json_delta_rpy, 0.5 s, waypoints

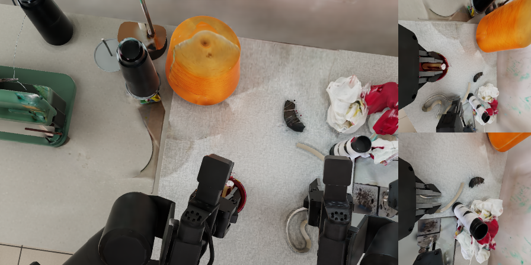R 316 -214 39, 51 -11 -85, 5 -99 16, 21. L 272 -7 91, 46 -29 -84, -25 -95 19, 23. Camera 211 39 970, 20 3 -98, 13 -99 0

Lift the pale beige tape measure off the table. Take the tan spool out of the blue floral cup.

{"right": {"position": {"x": 1.0, "y": -0.4, "z": -13.1}, "rotation": {"roll": -0.1, "pitch": 0.1, "yaw": 0.0}, "grip": 0.00}, "left": {"position": {"x": 2.3, "y": -1.9, "z": -5.2}, "rotation": {"roll": 0.0, "pitch": 0.1, "yaw": 0.1}, "grip": 0.06}}
